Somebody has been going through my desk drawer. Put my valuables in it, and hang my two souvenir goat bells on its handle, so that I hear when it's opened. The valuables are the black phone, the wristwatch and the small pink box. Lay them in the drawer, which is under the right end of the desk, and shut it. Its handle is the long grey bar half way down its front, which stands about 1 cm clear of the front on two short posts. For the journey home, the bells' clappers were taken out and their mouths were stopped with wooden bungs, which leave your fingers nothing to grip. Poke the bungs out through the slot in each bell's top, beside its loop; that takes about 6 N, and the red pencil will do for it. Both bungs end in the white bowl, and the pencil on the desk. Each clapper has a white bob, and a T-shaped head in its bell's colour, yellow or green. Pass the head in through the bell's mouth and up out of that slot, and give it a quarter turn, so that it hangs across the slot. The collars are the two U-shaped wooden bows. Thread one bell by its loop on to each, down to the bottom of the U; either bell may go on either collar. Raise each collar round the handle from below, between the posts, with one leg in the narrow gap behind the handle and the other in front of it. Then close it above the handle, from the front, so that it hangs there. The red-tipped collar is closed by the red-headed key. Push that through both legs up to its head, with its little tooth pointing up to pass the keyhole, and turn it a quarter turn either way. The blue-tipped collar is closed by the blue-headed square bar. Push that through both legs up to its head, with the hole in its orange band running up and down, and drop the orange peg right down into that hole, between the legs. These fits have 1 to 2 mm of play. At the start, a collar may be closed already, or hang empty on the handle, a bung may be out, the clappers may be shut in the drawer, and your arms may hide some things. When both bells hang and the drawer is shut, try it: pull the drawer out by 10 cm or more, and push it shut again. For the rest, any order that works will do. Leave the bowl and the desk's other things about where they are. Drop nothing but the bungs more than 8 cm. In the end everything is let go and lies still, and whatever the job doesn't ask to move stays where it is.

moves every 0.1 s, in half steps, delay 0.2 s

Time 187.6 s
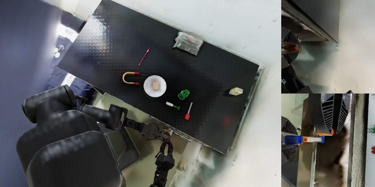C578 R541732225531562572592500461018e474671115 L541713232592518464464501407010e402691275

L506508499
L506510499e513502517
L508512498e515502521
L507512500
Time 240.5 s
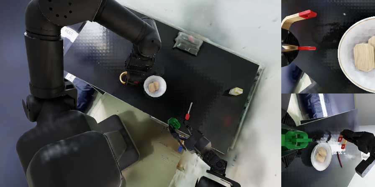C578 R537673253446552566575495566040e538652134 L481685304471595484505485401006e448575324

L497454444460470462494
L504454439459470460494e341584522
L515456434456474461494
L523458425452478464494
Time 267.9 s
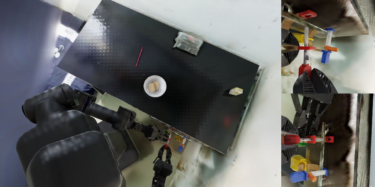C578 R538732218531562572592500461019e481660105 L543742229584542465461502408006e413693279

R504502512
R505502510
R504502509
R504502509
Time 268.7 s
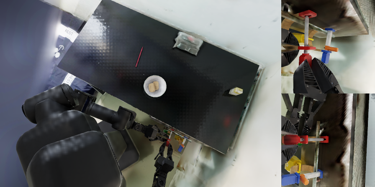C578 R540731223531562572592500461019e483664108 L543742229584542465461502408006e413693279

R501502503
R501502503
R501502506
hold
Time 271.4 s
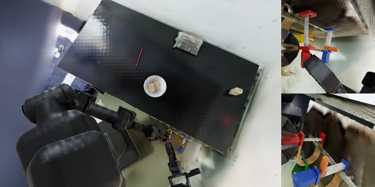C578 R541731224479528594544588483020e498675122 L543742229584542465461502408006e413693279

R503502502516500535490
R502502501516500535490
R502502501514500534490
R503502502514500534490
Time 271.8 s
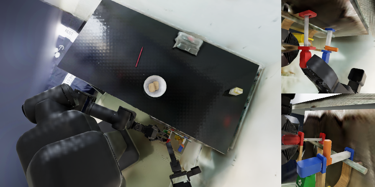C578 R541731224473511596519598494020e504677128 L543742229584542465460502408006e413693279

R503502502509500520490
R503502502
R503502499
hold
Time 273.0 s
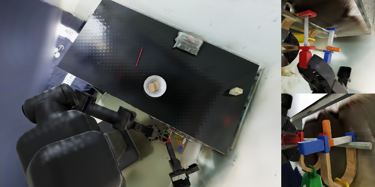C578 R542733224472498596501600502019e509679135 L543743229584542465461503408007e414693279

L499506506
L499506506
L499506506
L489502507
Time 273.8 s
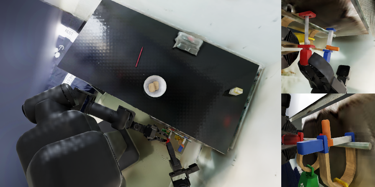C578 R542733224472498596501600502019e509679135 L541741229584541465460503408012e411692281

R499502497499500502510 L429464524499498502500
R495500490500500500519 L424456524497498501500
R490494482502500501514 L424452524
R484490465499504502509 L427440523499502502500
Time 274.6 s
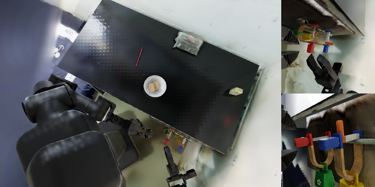C578 R539734217477504597500600496038e503678128 L514721236582541461457500410012e387678296

R517472496482534503500 L489438514495504485500
R515472498482534503500 L501442517493502481500
R519470500480534502500 L506444518490502482500
R522468502478538501495e392508523 L512442522489500479500
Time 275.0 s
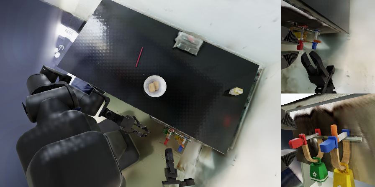C578 R542732216501520598495598480038e485677122 L510706238584532456453500412012e382671303

R524466503477542500495e389506533 L517438522490498475500
R527468510478540501494 L511468516495498485500
R526472518481534500500 L504498509
R526486535488524500500 L501506506
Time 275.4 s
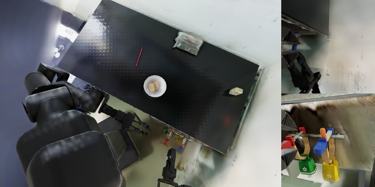C578 R547729216528540587485592463035e465679126 L512693241587514453453500412012e381669305

R526500546496514500500e507510511 L501504506
R529510556e539512498 L500504504
R523520561 L500504504
R514512539 L501504506
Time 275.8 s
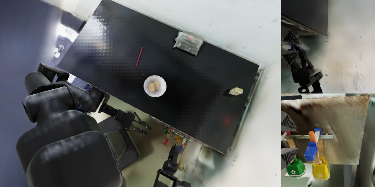C578 R553729222542548577477588458033e459681133 L512693241587513453453500412012e381669305

R506498513e513502498 L501504506
R503494502e507498493 L501504506
R501494503 L501504506
R500494504 L501504506
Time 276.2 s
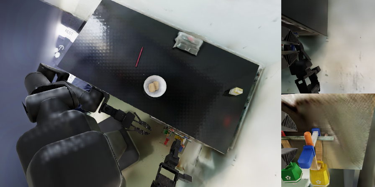C578 R556732227541548577478588458033e463683134 L512693241587513453453500412012e381669305

R501494503 L501504503
R501494503
R501494503
R501494503
R501496503
R501494503
R502494501
R502496501
R502496501
R502496501
R502496501
R502496501
hold
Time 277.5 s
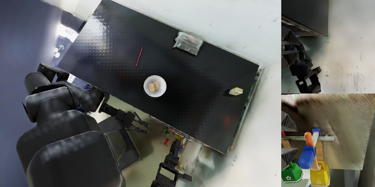C578 R556732228541547578478588458033e464683134 L512693242588514454453500412012e381669305

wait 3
R508508517
R516516531
R516518535502502501494
R514516530501502503494e533506499
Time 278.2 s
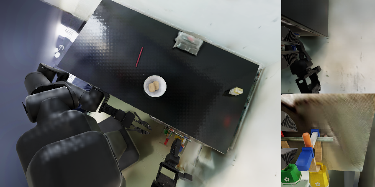C578 R557732230541547578478588458033e465684134 L512693242588514454453500412012e381669305

R510512522501500503491e535500489
R506510518500498500493
R503508511500500500490
R502502504500500500493
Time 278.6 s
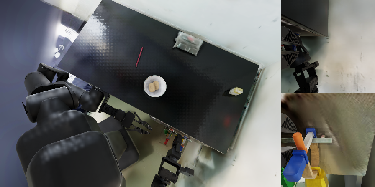C578 R560735235541547578477588459025e471686136 L512693242588514454453500412012e381669305

R499500502500500500495
hold
hold
hold
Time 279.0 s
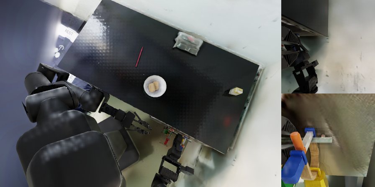C578 R560736236541547578477588459018e472686136 L512693242588514454453500412012e381669305

hold
R497500501500500500482
R499500502500500500482
R499500502500500500489
R500502500500500500491
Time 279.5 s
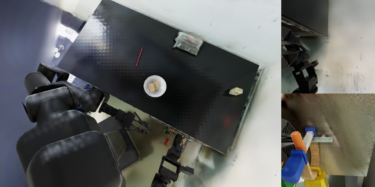C578 R560736236541547578477588459010e472686136 L512693242588514454453500412012e381669305

R500500500500500500491
R499500502500500500491
R498502499
R498502496
R491500485e501486472
R484500472e495480462
R477502458
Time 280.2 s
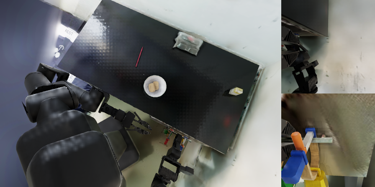C578 R560736235541547578478588459010e471685135 L512693242588514454453500412012e381669305

R472502450
R470502446
R471500447
R471500447
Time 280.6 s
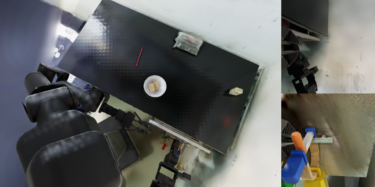C578 R555736227541547578478589459010e468681128 L512693242588514454453500412012e381669305

R474502451
R482500468
R485500474
R486500473
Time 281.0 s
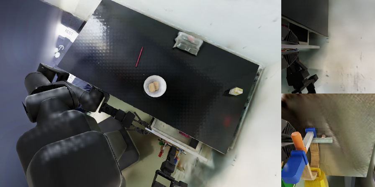C578 R550736217541547578478588459010e463675121 L512693242588514454453500412012e381669305

R485500474
R488500478
R491500485
R493500489
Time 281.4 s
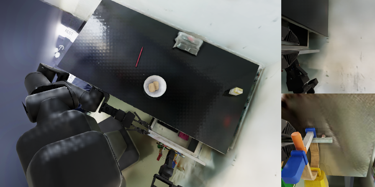C578 R548736212541547578478588459010e461672119 L512693242588514454453500412012e381669305

R493500489
R493500489
R493500489
R493500489
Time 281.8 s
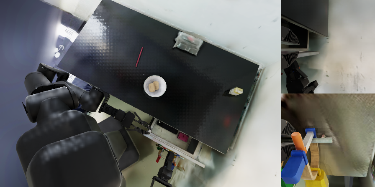C578 R546736210541547578478588459010e460670117 L512693242588514454453500412012e381669305

R495500492
R498500496
hold
hold
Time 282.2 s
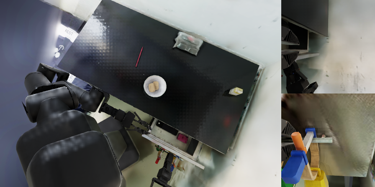C578 R546736208541547578478588459010e459669116 L512693242588514454453500412012e381669305

hold
hold
hold
R504500509
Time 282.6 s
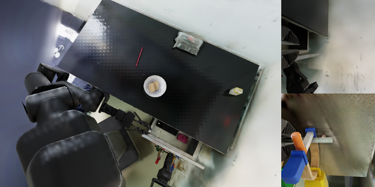C578 R545736208541547578478588459010e459669116 L512693242588514454453500412012e381669305

R509500520
R519500535
R522500544
R525500548
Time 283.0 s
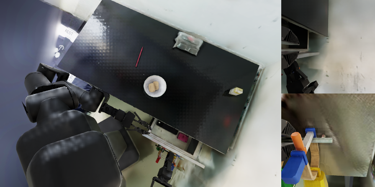C578 R547736210541547578478588458010e461671118 L512693242588514454453500412012e381669305

R526500549
R525500551
R525500551
R526500549
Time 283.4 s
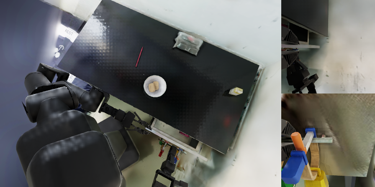C578 R551736219541547578478588458010e465676123 L512693242588514454453500412012e381669305

R524500545
R516500531
R512500526
R513500524
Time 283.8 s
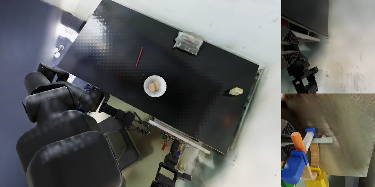C578 R556736228541547578478588459010e469681128 L512693242588514454453500412012e381669305

R513500524
R511500521
R507500516
R506502513
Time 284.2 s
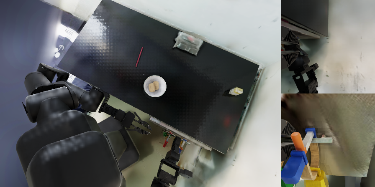C578 R558736232541547578478588459010e471683131 L512693242588514454453500412012e381669305

R506502513
R508500514e513502501
R506500513e514502499
R504502512
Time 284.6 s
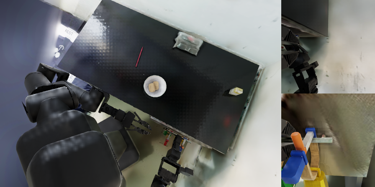C578 R559736234541547578478588459010e473684133 L512693242588514454453500412012e381669305

R503502507
R501502503
R501502503
hold
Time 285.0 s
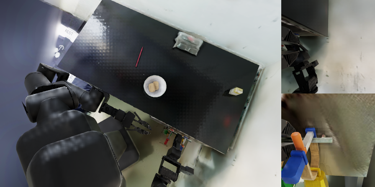C578 R560736236541547578478588459010e474685133 L512693242588514454453500412012e381669305

hold
hold
hold
hold
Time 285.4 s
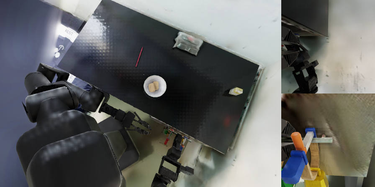C578 R560736236541547578478588459010e474685133 L512693242588514454453500412012e381669305

hold
hold
hold
R501502503500502500514
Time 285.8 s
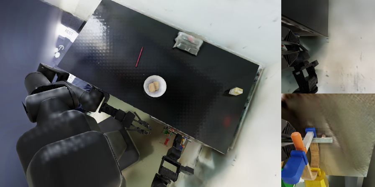C578 R560736236541547578478588459010e474685133 L512693242588514454453500412012e381669305

hold
hold
R502500501500500500493
R502500501500500500489
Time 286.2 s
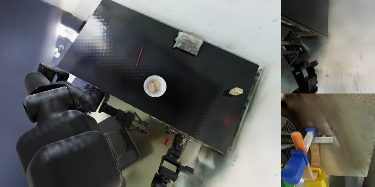C578 R560736236541547578477588459019e474685133 L512693242588514454453500412012e381669305

R502500501500500500491
hold
hold
hold
